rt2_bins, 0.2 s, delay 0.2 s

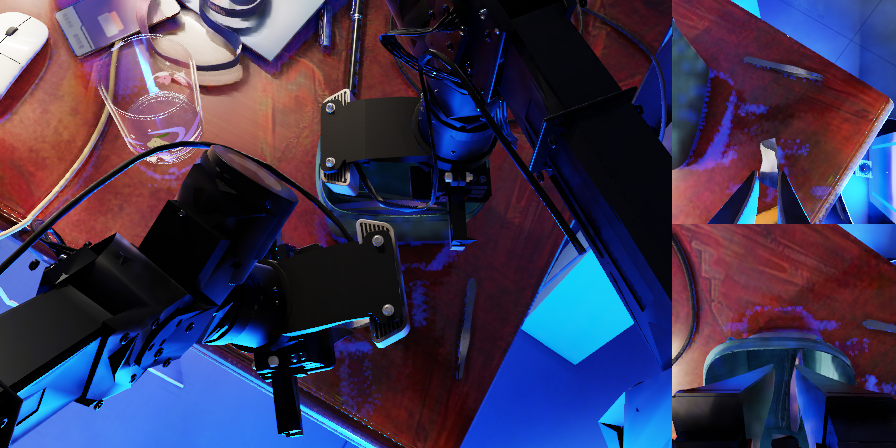R 449 -113 37, -2 -1 -100, -100 -1 2, 15. L 326 -29 53, 12 -60 -79, -99 -13 -5, 12. Camera 159 -5 689, 36 -3 -93, 1 -100 4

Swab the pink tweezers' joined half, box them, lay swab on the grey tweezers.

0 127 128 144 131 121 128 214 128 128 128 128 128 128 233
